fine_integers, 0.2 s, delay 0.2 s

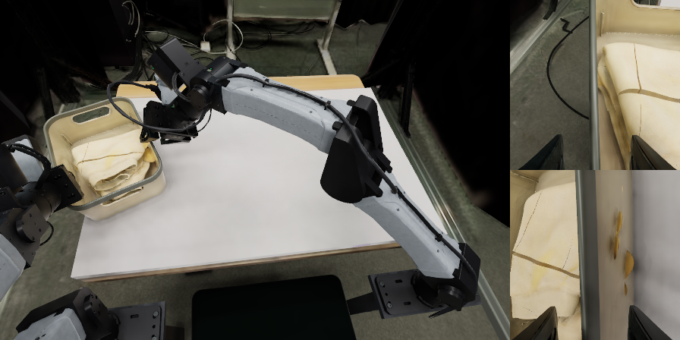R 363 226 93, 9 67 -74, 30 -72 -62, 46. L 267 404 91, 72 25 -65, 39 -92 8, 45. Camera -31 75 563, 52 -11 -84, -12 -99 6
36302,22646,9257,-23887,-3282,-2464,4577,26706,40395,9097,-27066,-5953,-12659,4502

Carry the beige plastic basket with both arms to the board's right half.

36303,23600,8053,-23852,-3403,-2381,4512,27426,40562,7581,-27113,-6203,-12373,4508
